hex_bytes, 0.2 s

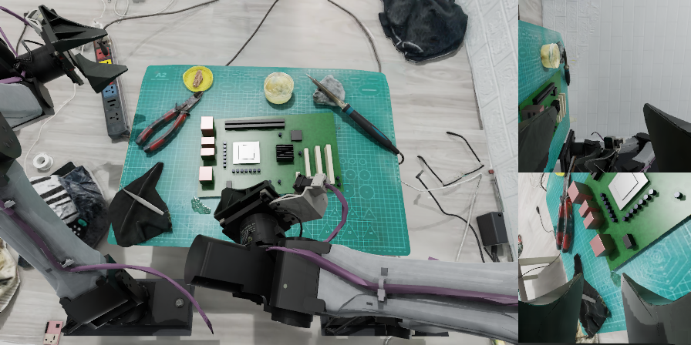R -40 514 154, -12 50 85, 58 74 -35, 36. L -282 462 428, 85 0 53, -1 -100 2, 86. Camera 622, 0 93 37, 100 0 0

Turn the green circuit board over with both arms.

7F780D8087F87FF80594F800800800800800800002
